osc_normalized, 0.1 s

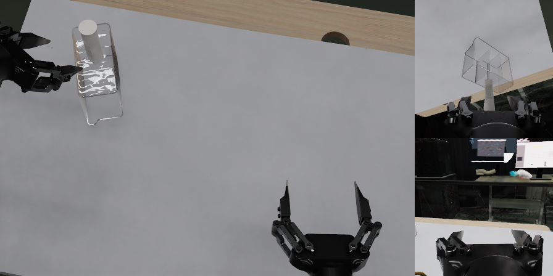R 435 -115 191, 95 17 -26, 18 -98 0, 87. L 565 273 180, 58 -35 -73, 52 86 0, 66. Camera 111 -27 1032, 39 8 -92, 19 -98 0

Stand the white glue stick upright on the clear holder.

[0.000, 0.000, 0.000, 0.000, 0.000, 0.000, -1.00, -0.035, 0.021, 0.073, -0.001, -0.015, -0.001, -0.70]
